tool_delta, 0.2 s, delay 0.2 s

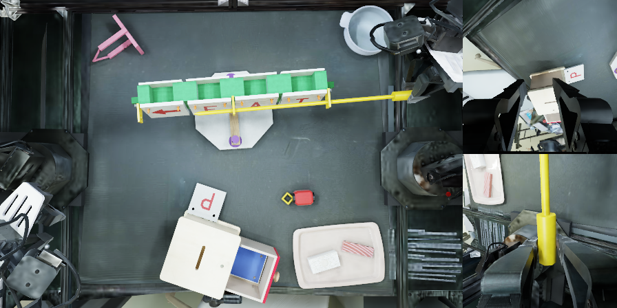R 321 610 135, -19 83 -52, -6 52 85, 17. L -315 570 -103, 19 97 -14, 55 1 84, 31. Camera 862, -1 100 4, 100 1 0

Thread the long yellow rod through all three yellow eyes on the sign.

R543501509499501500483 L500500500500500500501
